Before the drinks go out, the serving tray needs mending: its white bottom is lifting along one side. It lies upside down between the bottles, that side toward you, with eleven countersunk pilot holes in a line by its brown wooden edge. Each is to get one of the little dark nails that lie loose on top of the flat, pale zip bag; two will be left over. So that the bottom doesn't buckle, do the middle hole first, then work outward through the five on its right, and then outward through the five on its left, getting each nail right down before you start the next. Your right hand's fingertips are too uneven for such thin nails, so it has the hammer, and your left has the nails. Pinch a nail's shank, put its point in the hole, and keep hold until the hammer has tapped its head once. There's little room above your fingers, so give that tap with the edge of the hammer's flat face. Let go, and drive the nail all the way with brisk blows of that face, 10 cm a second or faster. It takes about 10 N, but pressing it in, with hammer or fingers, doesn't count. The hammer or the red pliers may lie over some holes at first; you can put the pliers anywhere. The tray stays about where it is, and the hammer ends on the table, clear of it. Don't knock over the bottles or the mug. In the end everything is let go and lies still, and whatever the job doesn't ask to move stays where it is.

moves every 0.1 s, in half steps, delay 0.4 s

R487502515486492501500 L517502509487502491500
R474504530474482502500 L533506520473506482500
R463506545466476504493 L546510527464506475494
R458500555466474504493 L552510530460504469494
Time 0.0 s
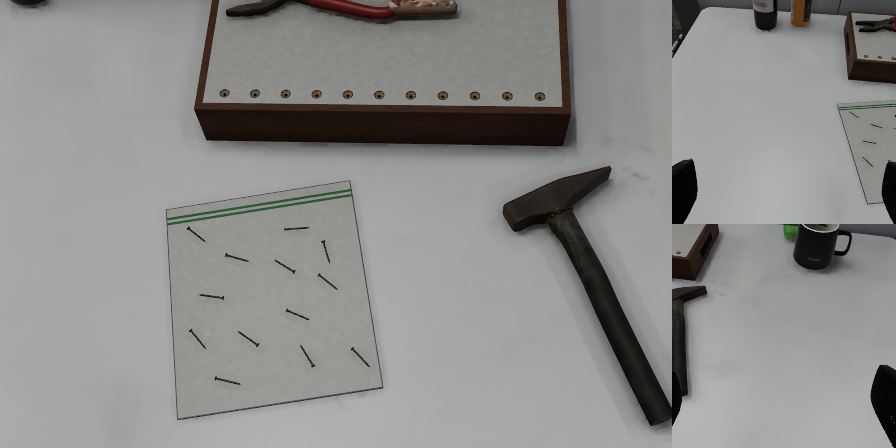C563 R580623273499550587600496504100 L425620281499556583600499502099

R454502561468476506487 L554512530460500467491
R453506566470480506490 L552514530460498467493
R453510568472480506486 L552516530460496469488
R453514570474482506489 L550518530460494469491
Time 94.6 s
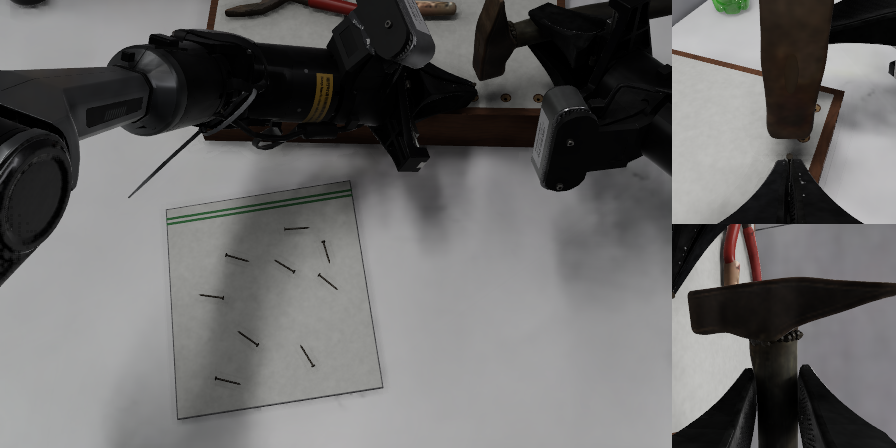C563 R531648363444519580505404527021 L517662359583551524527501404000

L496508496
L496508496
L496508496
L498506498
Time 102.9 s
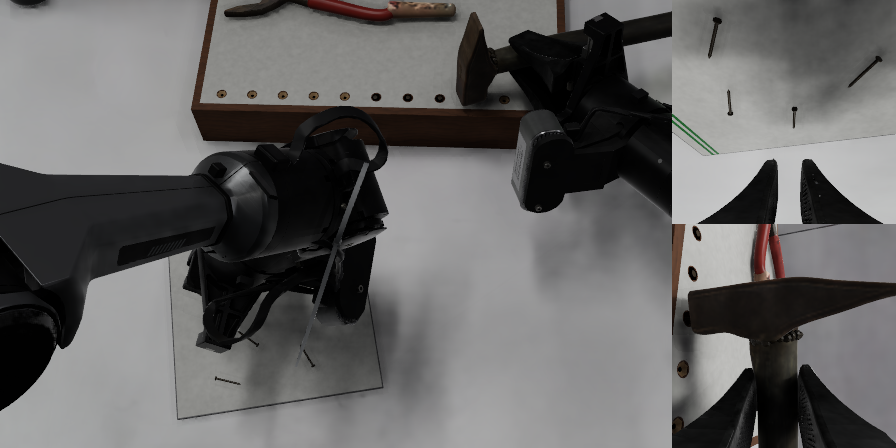C563 R528653362443522580505405530021 L461667322445583514481504402011

R503478510
R503478510
R503480508
R500486504
R500494502
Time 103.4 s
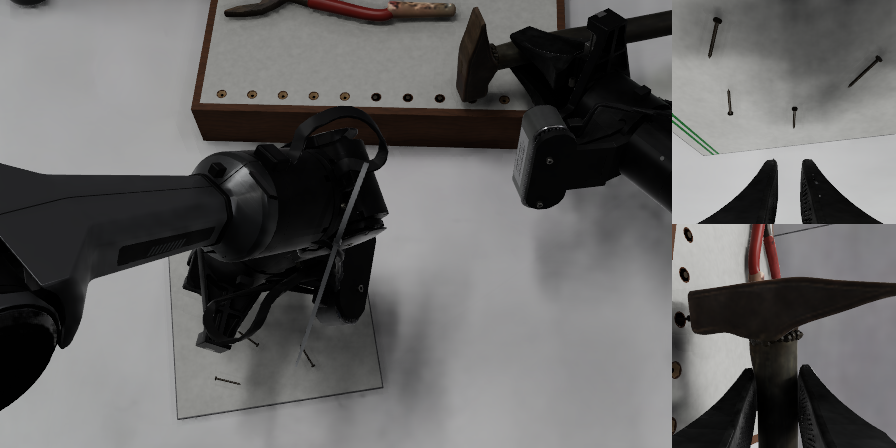C563 R528652362443521580506405530021 L461667322445583514481504402011

hold
hold
hold
R506484498495500516490 L500508498
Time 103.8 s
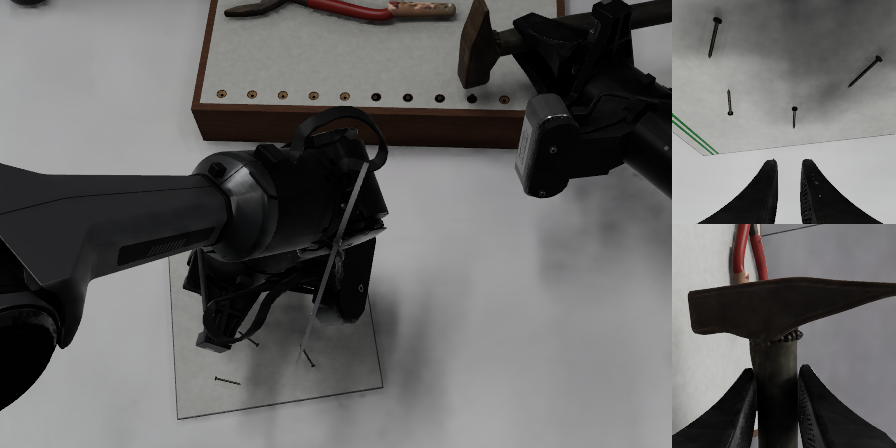C563 R528650363443519580507404528021 L461667322445583514481504402011

R512466495490500533490 L500514498498498502500
R506498494497500512490 L500520498496498504500
R495538492505500486490 L500526498494498504500
R487574487511500461490 L500528496494500506500
R483598481511500453490 L498526496494500506500
R491546487503500482490 L498526496496498506500
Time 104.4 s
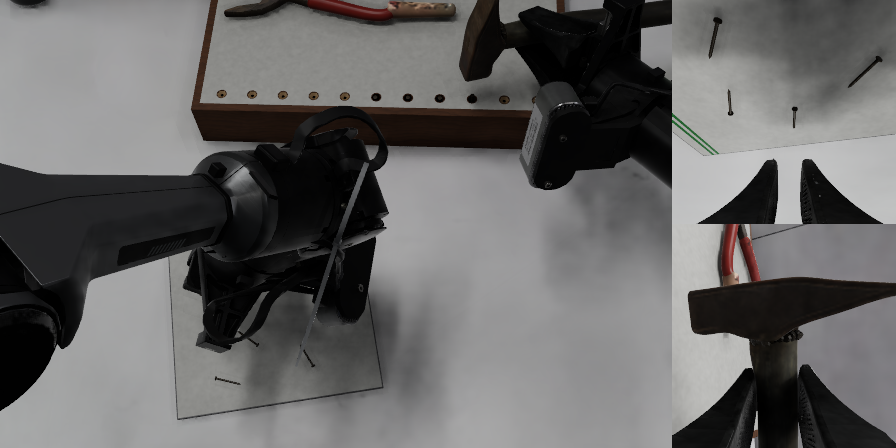C563 R530647364442516580517406531021 L462667322445582514481504402011

R504488494495500514490 L498524496
R514464495482498533490 L498522496
R516440497481498543490 L498522496
R506482494491500515490 L500520496
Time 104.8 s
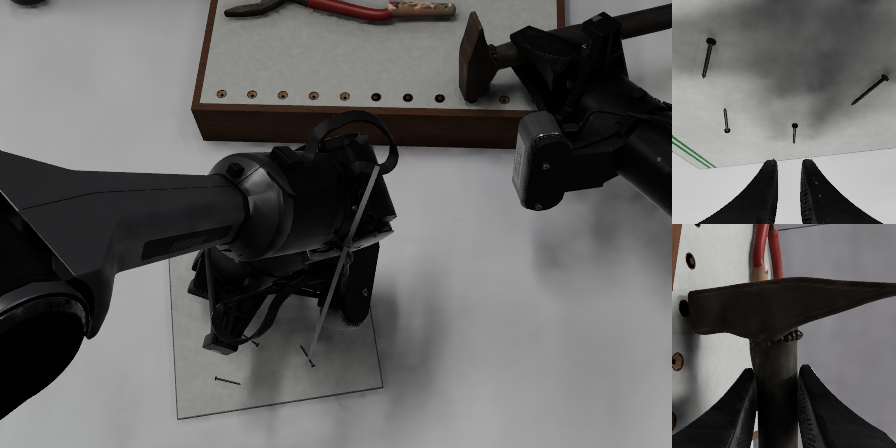C563 R528654363444519581499403522021 L462670322443582512481501402011

R493538490501500484490 L500522498
R487582487509500459490 L500522498
R483604483511500451490 L502522500
R493550488501500482490 L502520500
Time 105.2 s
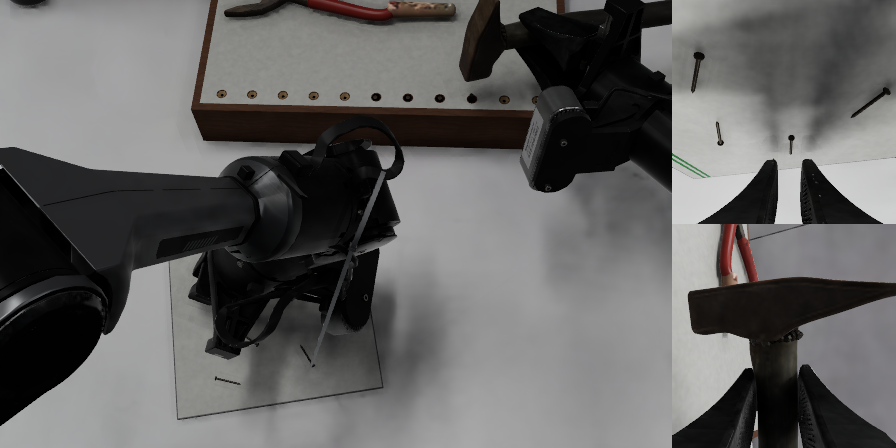C563 R530646363442514580518406530021 L461672321442581511481500402011

R504488494493500515490 L500516500
R512464495482500533490 L500514500
R516440497481500543490 L500514500
R508484495493500515490 L500514500
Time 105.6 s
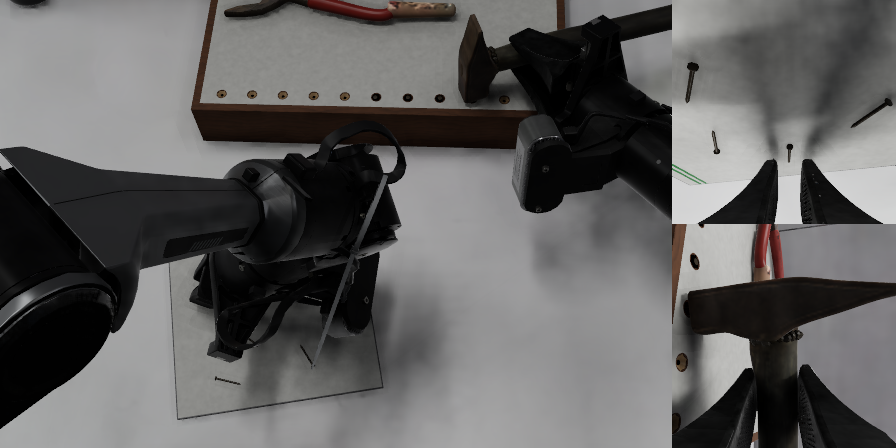C563 R528654363444519581501403524021 L461673321442581511482500402011

R495540490501498484490 L500510500
R489582487507498459490 L500506500
R483600483509500451490 L500506500
R491548489501500482490 L500506500
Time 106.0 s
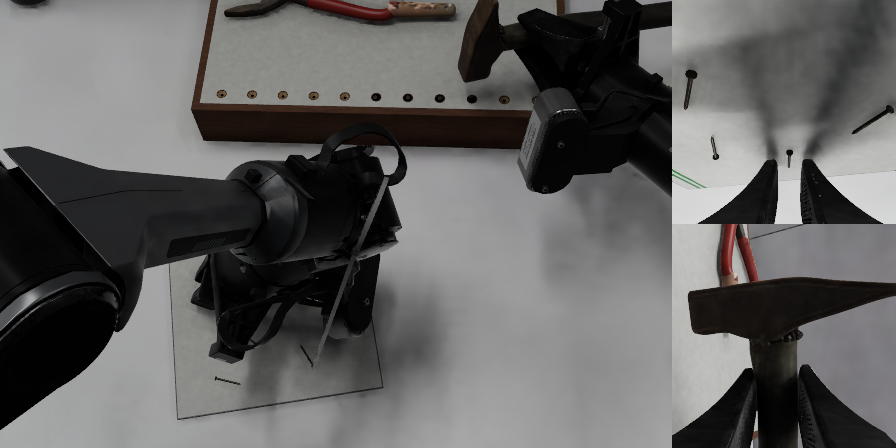C563 R530647364442514580518406529021 L462674321442581510482500402012

R504490496493500513490 L500506500
R512464495482500533490 L500504500
R516438497481500543490 L500504498
R506480496493500515490 L500506498
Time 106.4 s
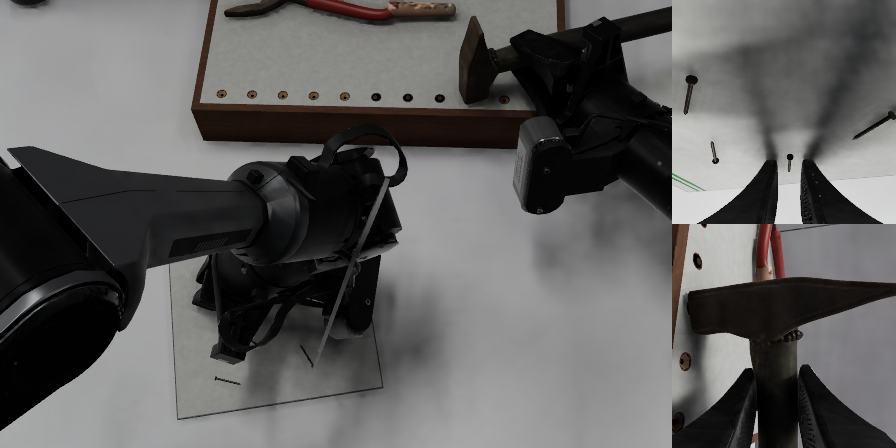C563 R528655363445519581500403522021 L461674321442581511482500402012

R495538490503498484490 L500504498
R487582487509498459490 L500504498
R485592483509500455490 L500504498
R487574485506500466490 L500504498
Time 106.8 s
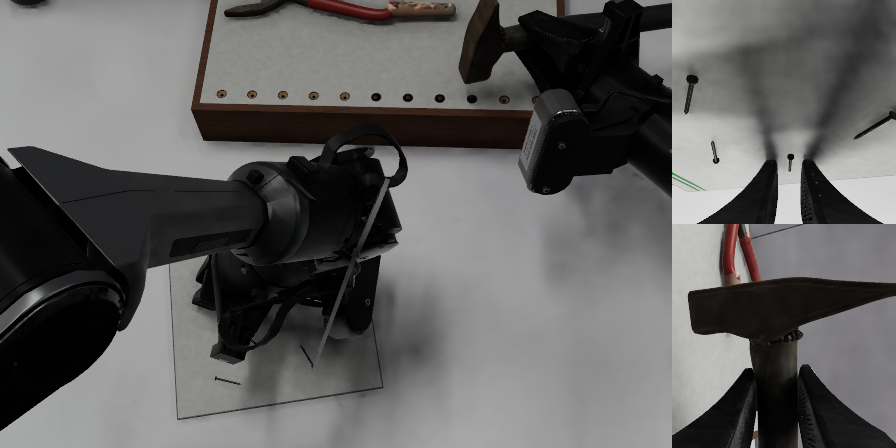C563 R530647364442514580518406530021 L461674321442581511482500402012

R493530490501500486490 L500504498
R499520492492500499490 L500504498
R504514494486500503490 L500504498
R504506496486500505490 L500504498
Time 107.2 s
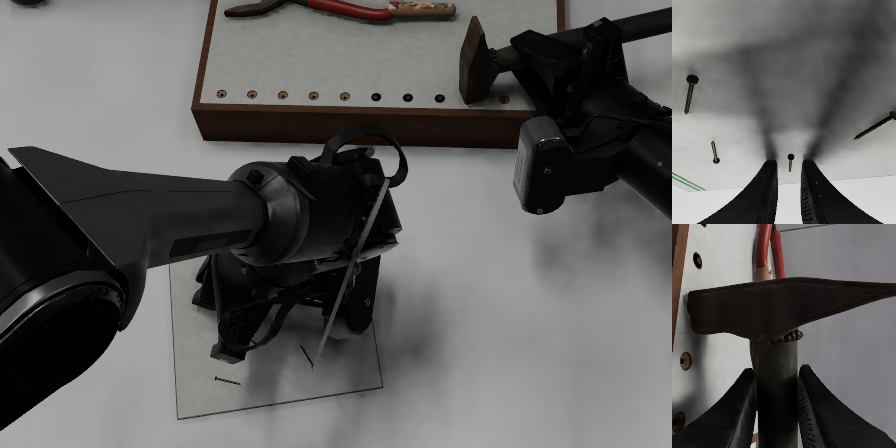C563 R528654363445518581500402522021 L461674321442581511482500402012

R502500496490500505490 L500504498
R504494498492500507490 L500504498
R504488500496500506490 L500504498
R502484500497500508490 L500504498
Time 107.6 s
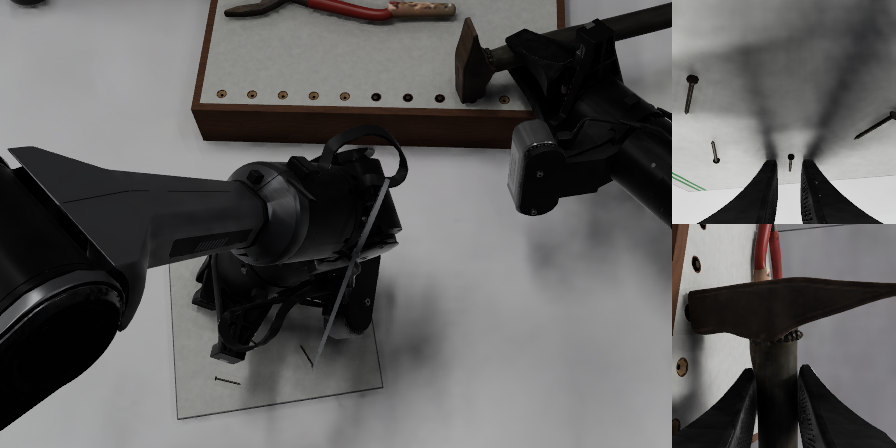C563 R528655363445519581500403523021 L461674321442581511482500402012

R502484500496500506490 L500504498
R500488500496498506490 L500504498
R500494500 L500504498
L500504498
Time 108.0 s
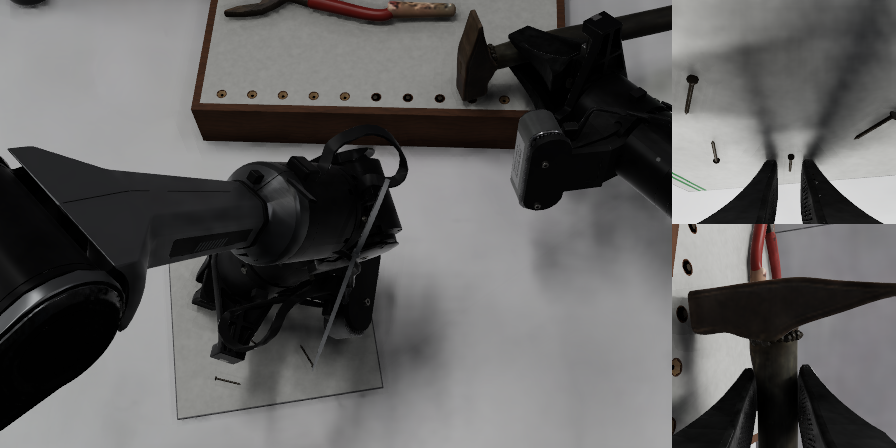C563 R528653363444520580505404527021 L461674321442581511482500402012

L500504498
L500504498
L500504498
L500504498
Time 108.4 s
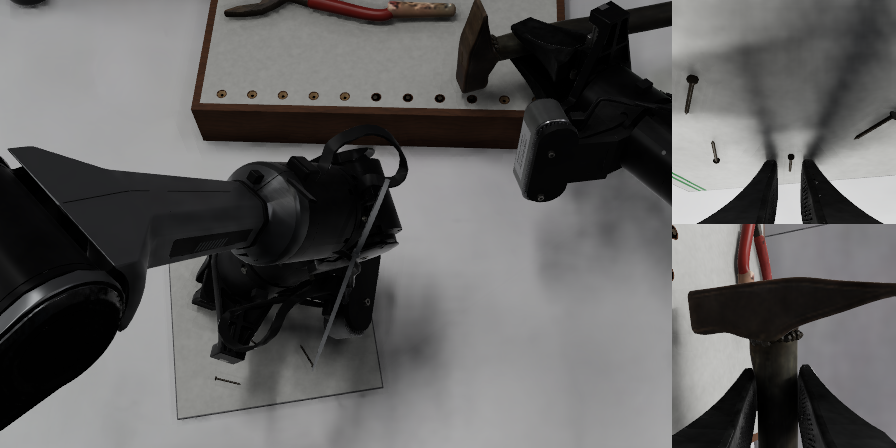C563 R528651363443519580507404528021 L461674321442581511482500402012

L500504498
L500504498
L500504498498502500488
L500504498498502500488
L500506500
L500504498
hold
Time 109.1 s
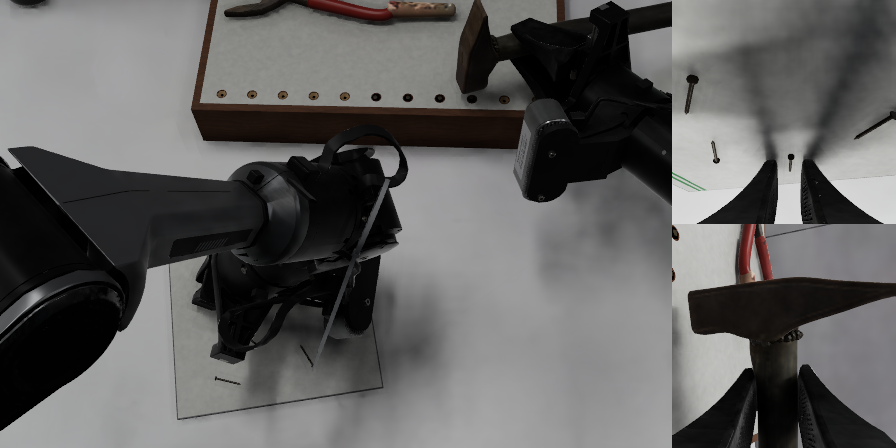C563 R528651363443519580507404528021 L461674321442581511482500402002

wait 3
L500486498
L500468498
L502470500
L502474500
L500476498
L500476498
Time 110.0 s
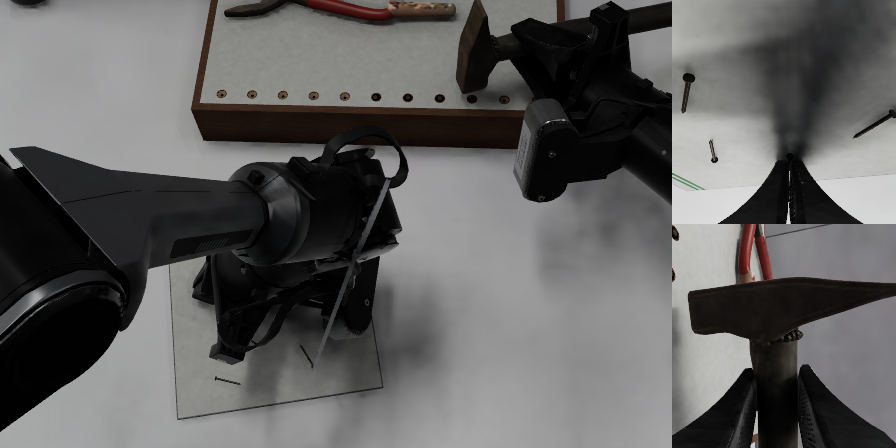C563 R528651363443519580507404528021 L461674321442580511482500402000

L500476498
L500476498
L500482498
L502488498
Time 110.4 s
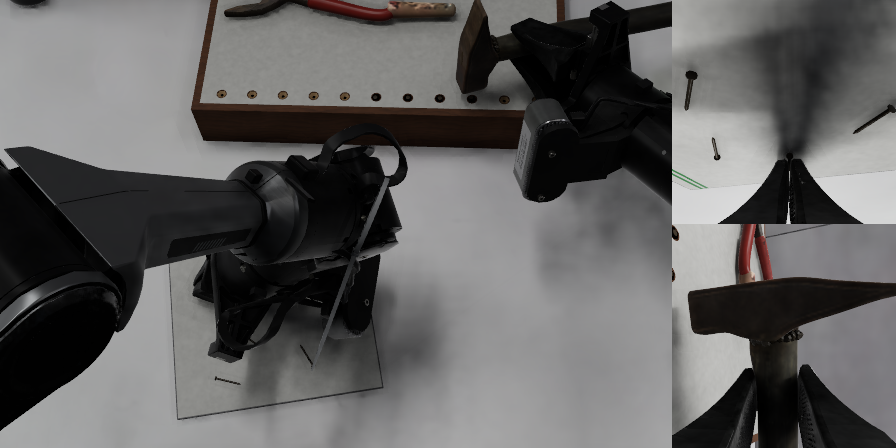C563 R528651363443519580507404528021 L461674321442581511481500402000

L502494500
hold
hold
hold
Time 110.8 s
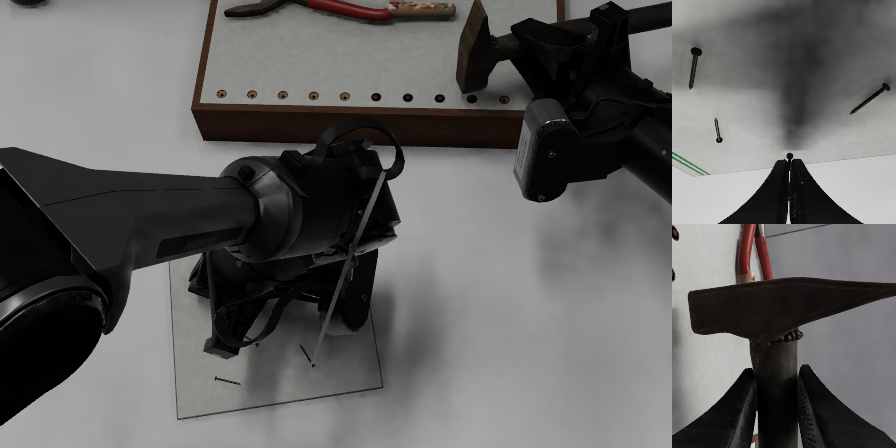C563 R528651363443519580507404528021 L461671321442581511481500402000

hold
R526488502502500498490 L508480505503496488500
R552478502504498496490 L519462511506494477500
R572484501504496494490 L525460516504486466500
R580498498500496494490 L528472520497482458500
R550512492496496494490 L532482524495480454500
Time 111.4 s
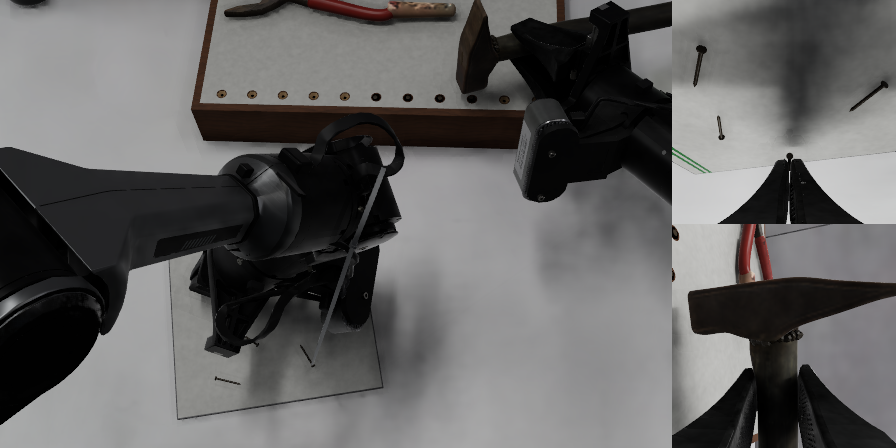C563 R529651363443519580507404528021 L462670321443581511482500402000

R519514489 L538486525494482450500
R499510488 L544488529496484450500
R493510488 L546488533498486448500
R495510490 L551486536498486448500
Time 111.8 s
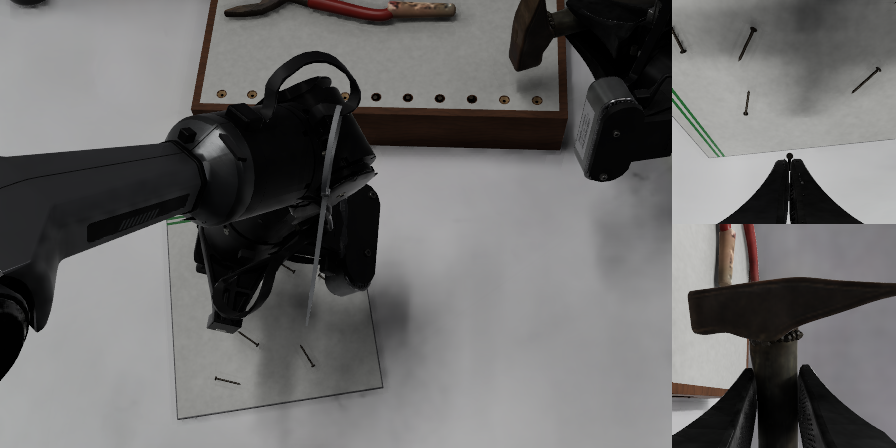C563 R540647365443519580504403525021 L465664323456590507490503401000

R495508492 L555486538500488448500
R496504494 L559486542502488448500
R498502496 L561486544504488448500
L566486547506488447500
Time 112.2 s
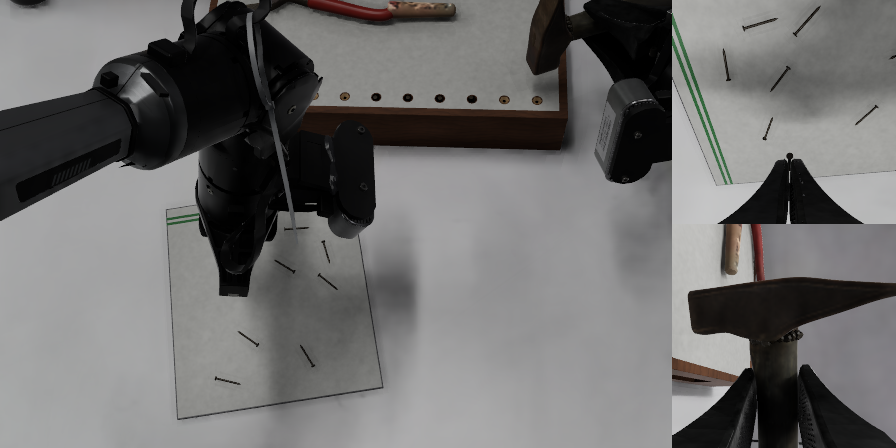C563 R542648364442520579502404526021 L470661326481598499501499400000

L568486551506488447500
L572488553508488447500
L572492555508488447500
L574498557508488449500
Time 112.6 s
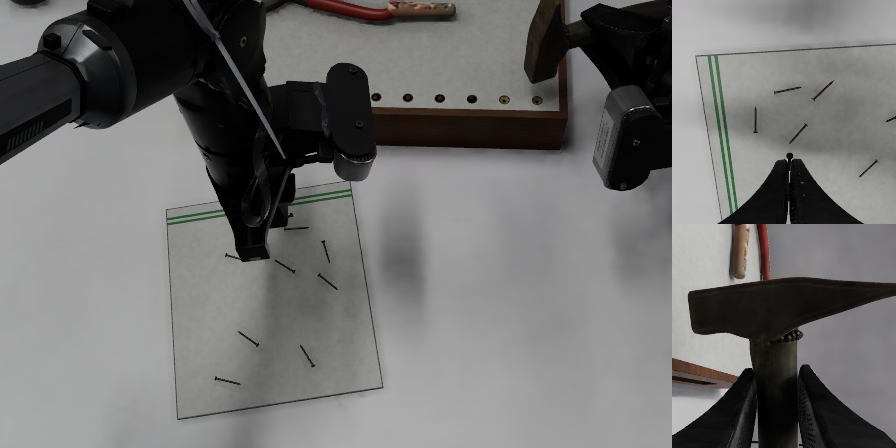C563 R542649363442521578502404528021 L480659332512599496508495400000

L576498559511486451500
L577500561511484455500
L577500563513482457500
L575502563513480461500
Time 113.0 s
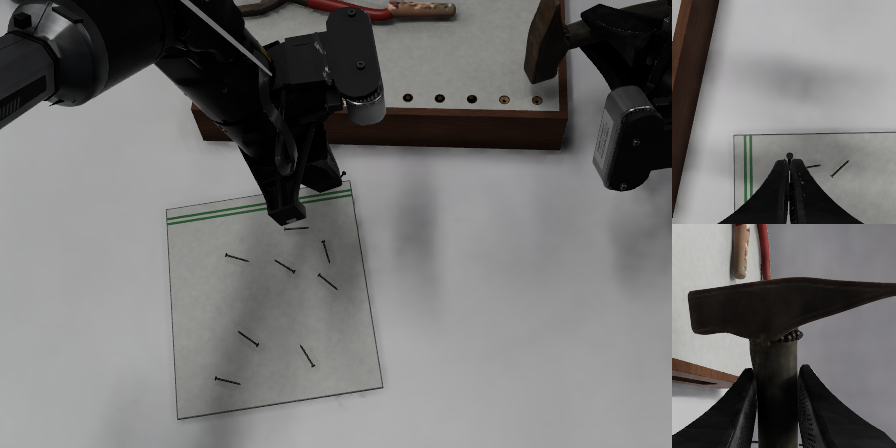C563 R542649363442521578502404528021 L491656338541591500511495401000

L575504563513480463500
L547506547510484477500
L545510539509486481500
L545514535509486483500
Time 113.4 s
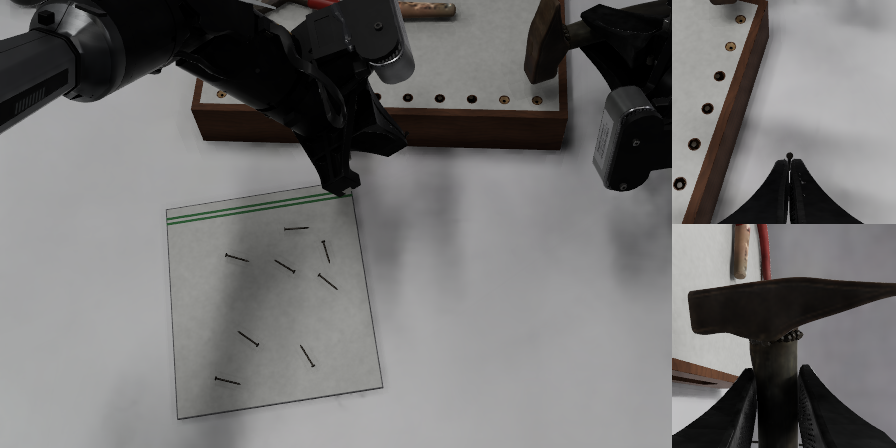C563 R542649363442521578502404528021 L504655346562578507517496402000

L547516537509486483500
L532514528505488490500
L524516524504490494500
L520520521504492498500
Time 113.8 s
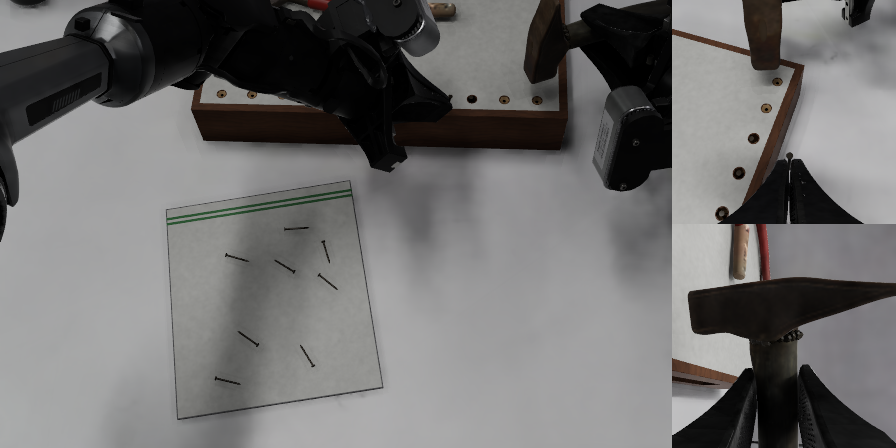C563 R541649363442521578502404527021 L513655352572568516523498403000

L520522521504494500500
L517522517502494500500
L515522517502494500500
L513520517502494500500
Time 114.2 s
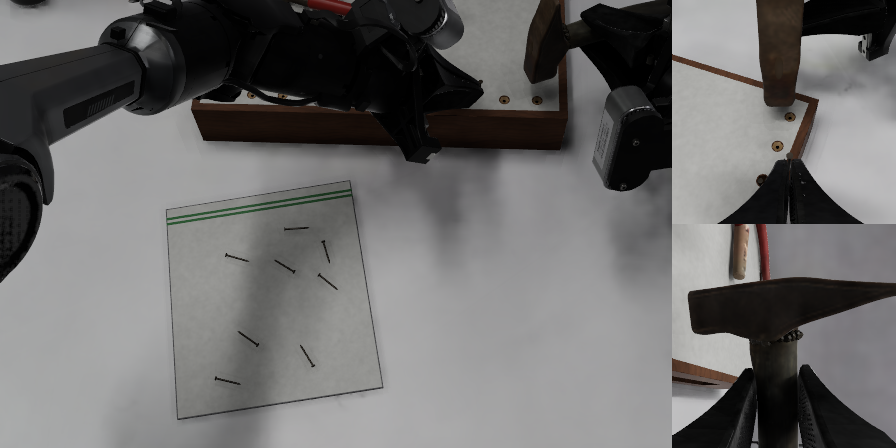C563 R541649363442521578502404527021 L517655355575563520527499404000

L513520517502494500500
L513520515
L507518512
L503516510
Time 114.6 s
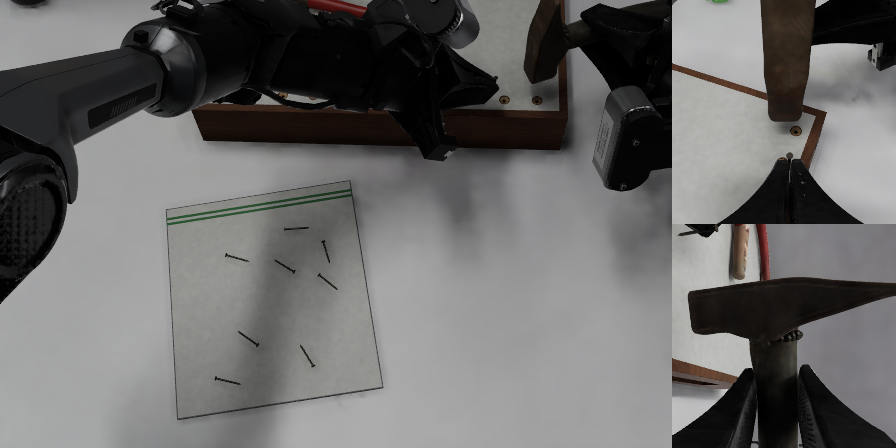C563 R541649363442521578502404527021 L521657357576561522527500404000

L499516508
L499516508
L499516508
L498516506
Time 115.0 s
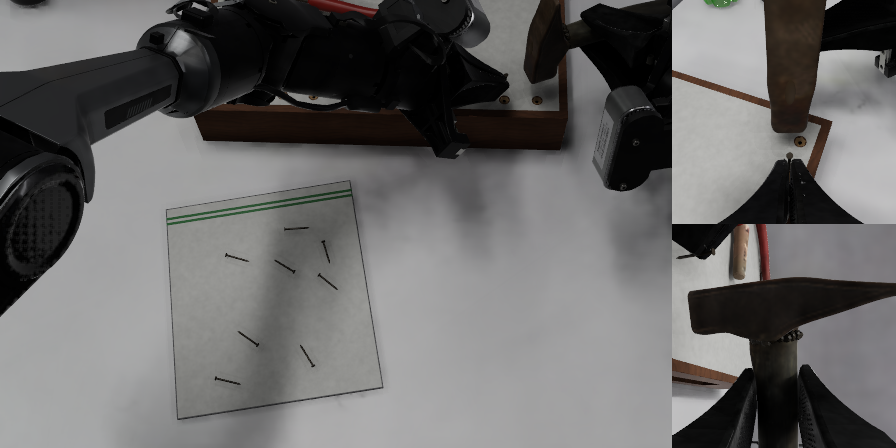C563 R541649363442521578502404527021 L523658357576561522528500404000

L498512506
L500506504
hold
hold
hold
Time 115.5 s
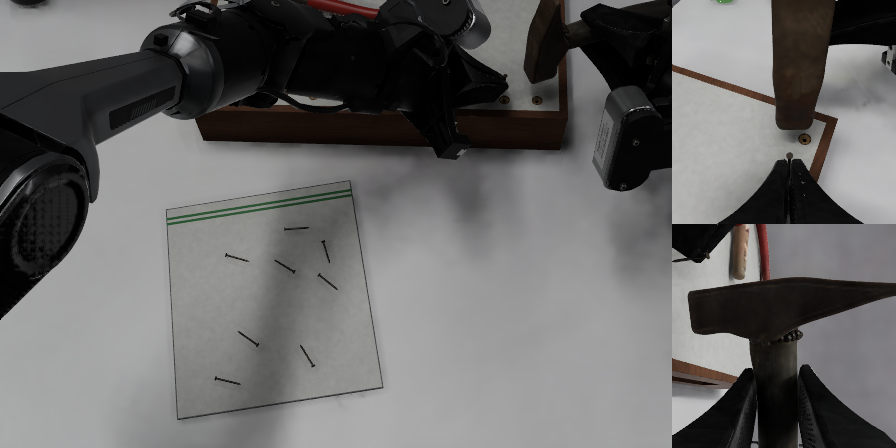C563 R541649363442521578502404527021 L522659358575561524529501404000

hold
L500504496
L499510492
L499512492
L497514492
L497514492
L497512492
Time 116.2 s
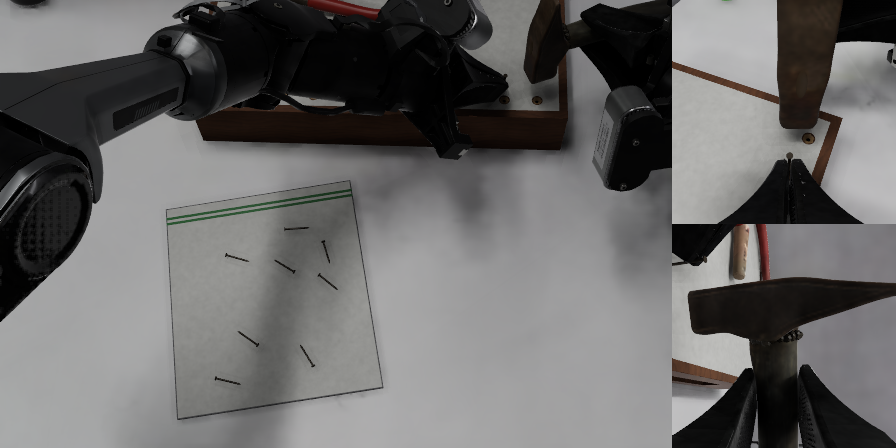C563 R541649363442521578502404527021 L523660359575561524530501405000

L495512492
L496514494
R498498500 L496516494
R498496500 L496516494
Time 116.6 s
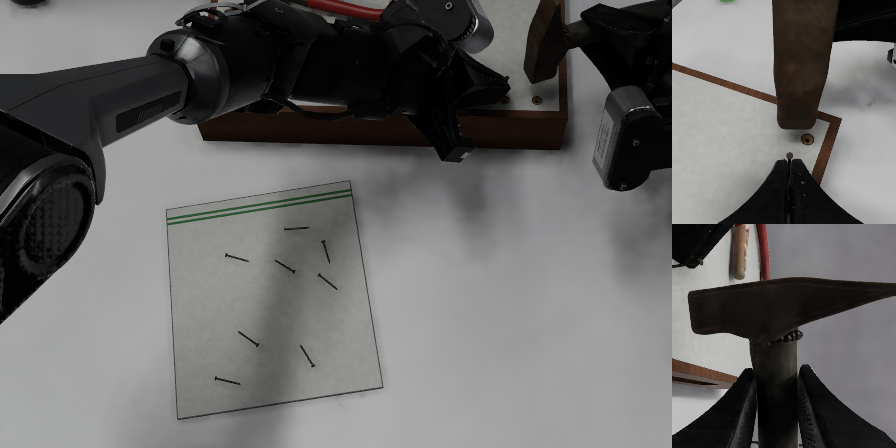C563 R541649363442521578502404527021 L523660358575561525530502405000

R496494500 L496516494
R494492498500502502490 L496516494
R490492497 L496516494
R486494497 L495516492
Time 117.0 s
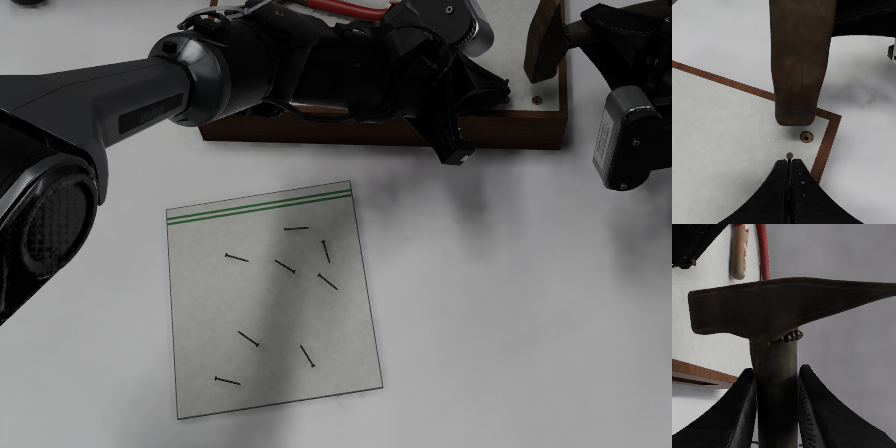C563 R541649363442521578502404527021 L523661358575561525530501405000

R486496497 L495514492
R486498497 L495512492
R488502497 L495512492
R488506497 L493512492
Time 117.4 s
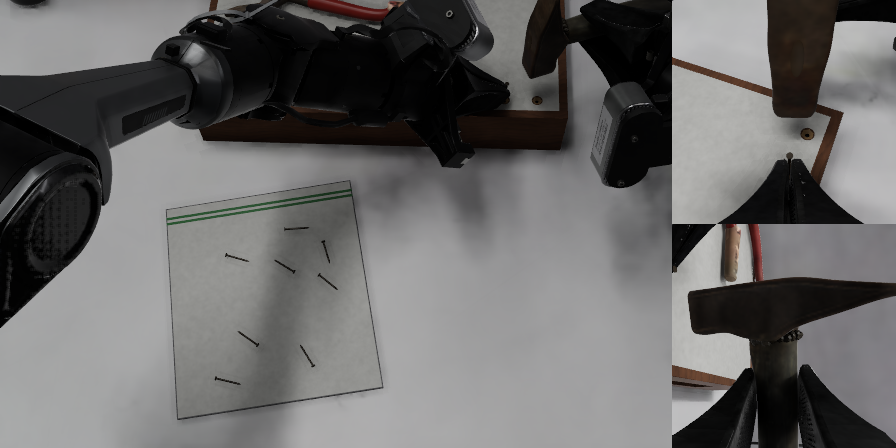C563 R540647363442519579504404526021 L523662358576561525530502405000

R490512497 L493514492
R492514497 L491514491
R496514498 L491514491
R498516500 L491512493
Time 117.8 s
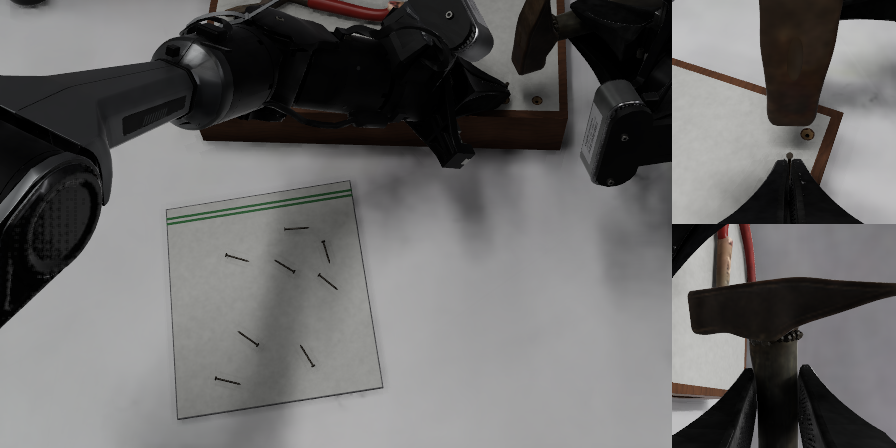C563 R539645363442518579505403526021 L523662358576560525530502405000

R498514500 L493510492
R498514500 L494508494
R498514500 L494508494
R498514498 L496508496
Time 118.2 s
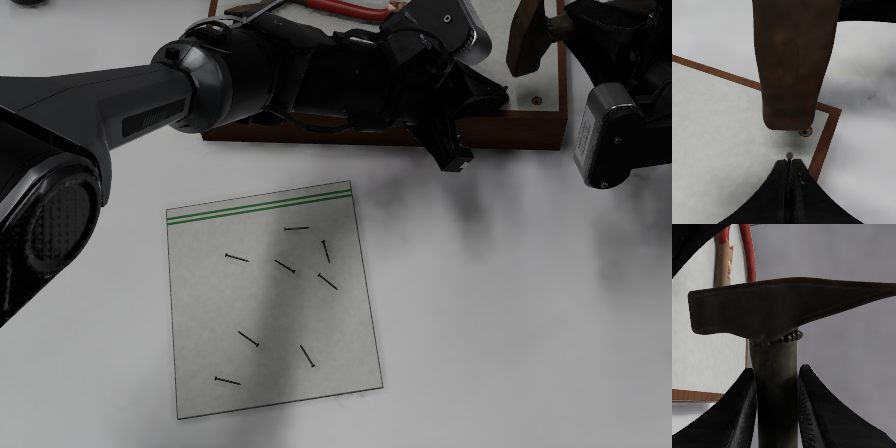C563 R538646362442518579505403526021 L523663358576560525530501405000

R498512498 L496506496
R498510500 L496506498
R498508500 L496506498
R500506500 L496506498
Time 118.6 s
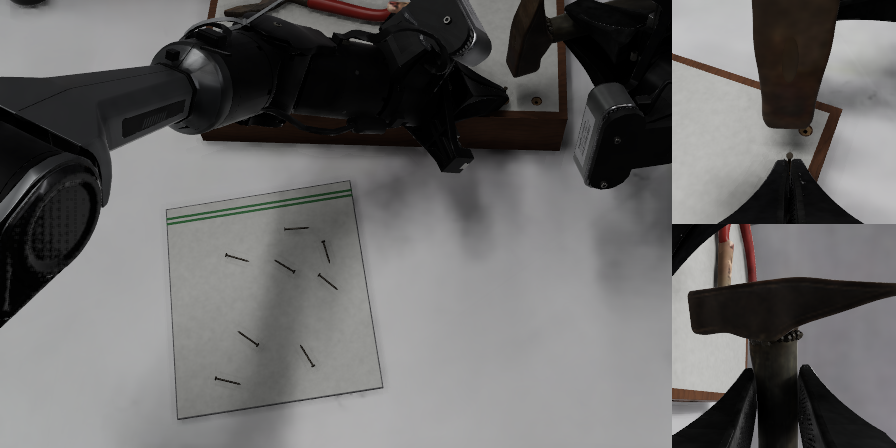C563 R538646362442518579505404526021 L523663358576560525531501405000

L496506498
L498506498
L498506498
L498504498
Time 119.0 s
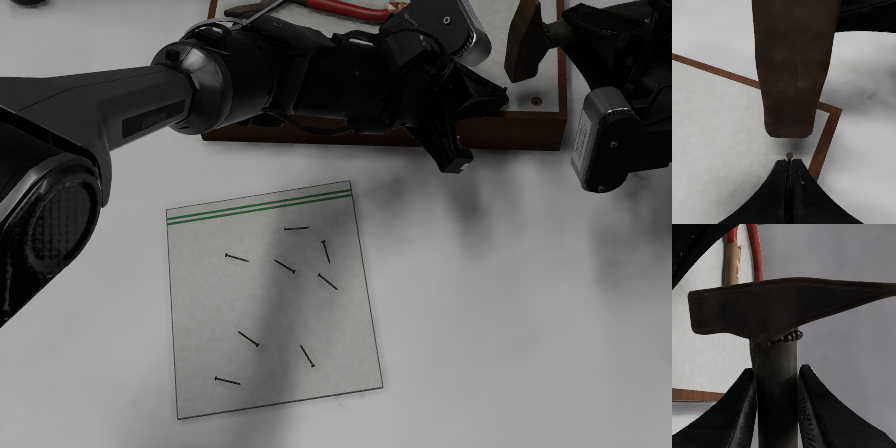C563 R537647362442520579504404527021 L523663358576560525531501405000

R496474498 L498506498
R492448499 L498504498
R494480498 L498504498
R496522498 L498504498
R496560500 L498506498
R498580500 L498506498
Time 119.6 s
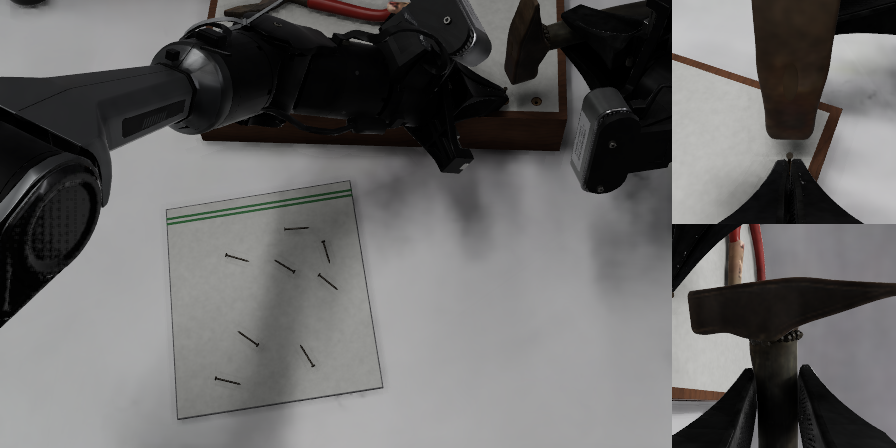C563 R537646362443521579503404528021 L523663358576561525531501405000

R500522498 L498504498
R500470498 L498504498
R502448496 L498504498
R500448496497498508490 L498504498
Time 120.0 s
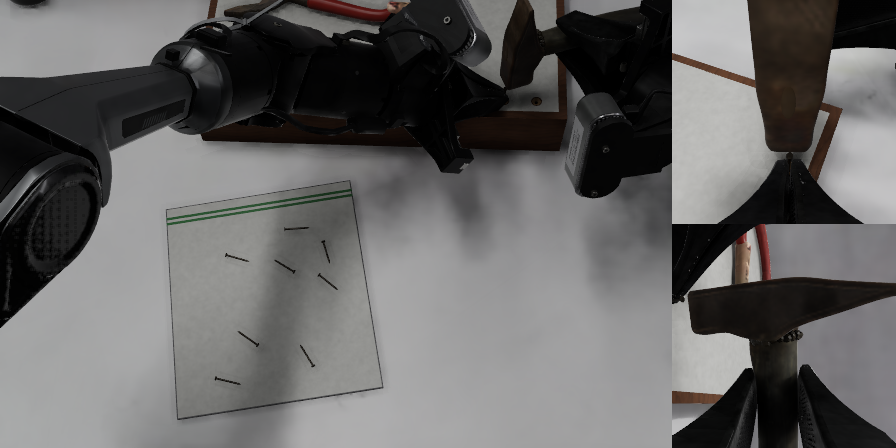C563 R537651362442519579505404527021 L523663358576561525531501405000

R496456496495498520490 L498504498
R496468498494498529490 L498504496500502500514
R498470498494500530490 L498504496500502500512
R498472500498500524490 L486492495500500500508
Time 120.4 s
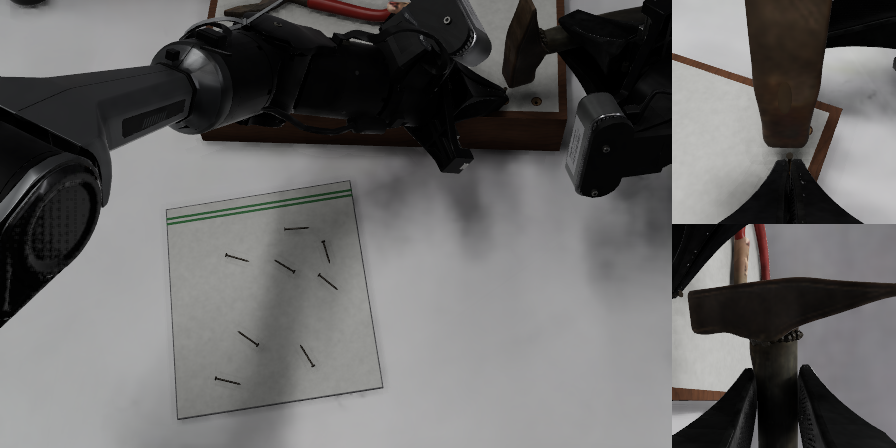C563 R537647362443520580505404527021 L523663358576561525530501405000

R498478500501498514490 L474478496
R496514498507498491490 L459468491494492500500
R490544497512498473490 L453458489488488497500
R487568493517498459490 L457454489477480492500
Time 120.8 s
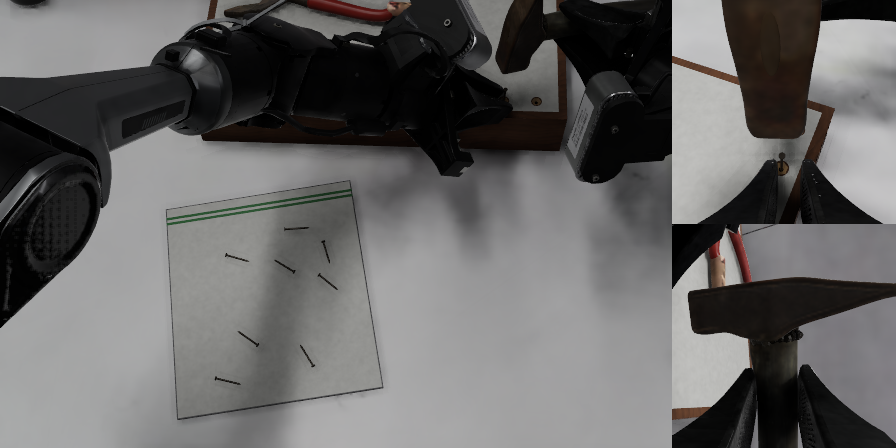C563 R536644362441516579517407532021 L523663356576561523529500404011

R485580489517498455490 L465452490469476486500
R494526494507498485490 L473452490465474484500
R504480500495500512490 L475454488463472485500
R512458501482500533490 L473458488463472485500
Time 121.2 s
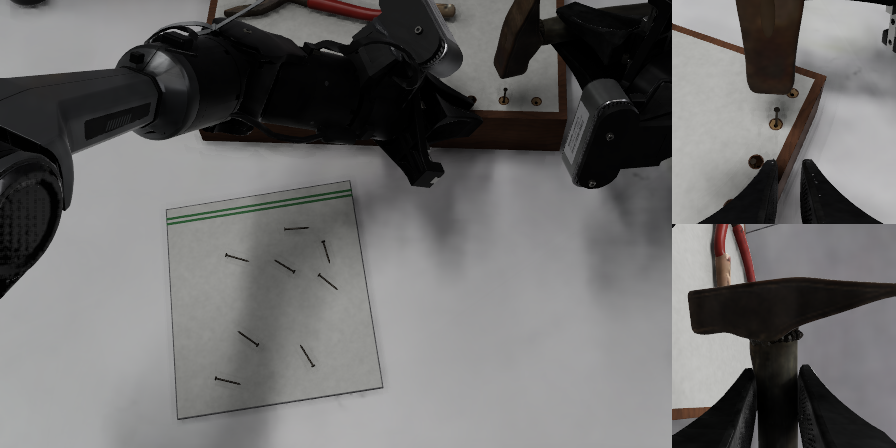C563 R535650362442519579507404529021 L514662353573565522534494406011

R516432503483498543490 L473460488463472485500
R508466501495498516490 L473462488463472487500
R498516498507498487490 L473462490465472486500
R490556497515498463490 L473462490465472488500
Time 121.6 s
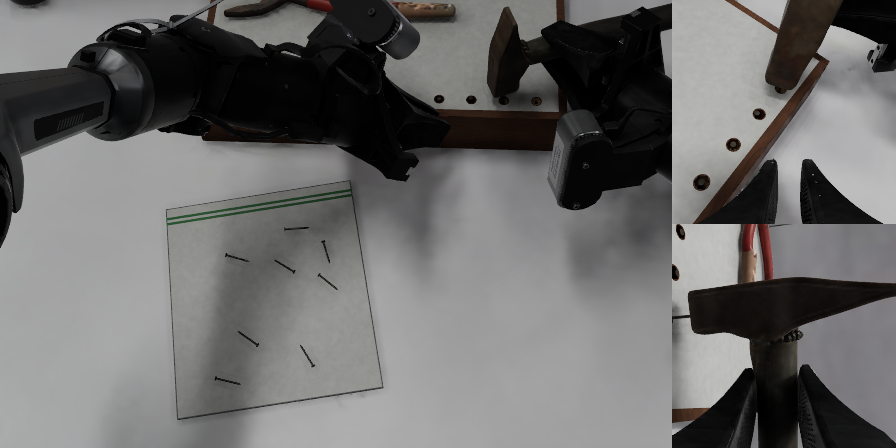C563 R534651362443519580504404526021 L509660349573566519545475414011

R485576491517498455490 L473464490465472488500
R494526496507500483490 L473466490463470489500
R504480500495500512490 L473468490463470489500
R514460501482498533490 L475468490463470491500
